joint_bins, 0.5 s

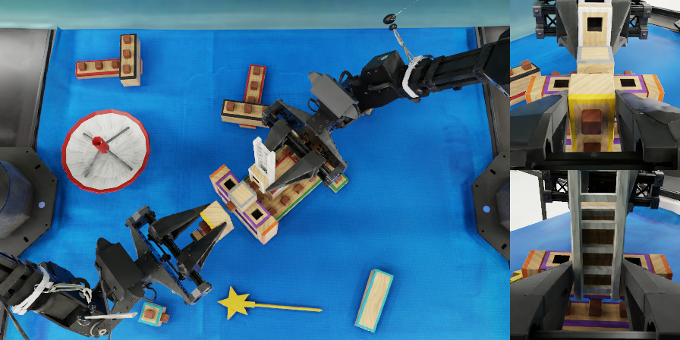R joints -28 27 30 106 79 -149, 23 -4 131, -69 73 -3, 72 69 2, 31. L joints -38 21 42 -80 -85 25, -45 75 138, 66 -75 0, -75 -66 2, 31. Camera -174 -5 791, 30 2 -95, 2 -100 -2

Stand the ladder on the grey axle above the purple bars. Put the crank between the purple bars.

129 130 128 131 130 126 0 128 128 128 128 128 128 0
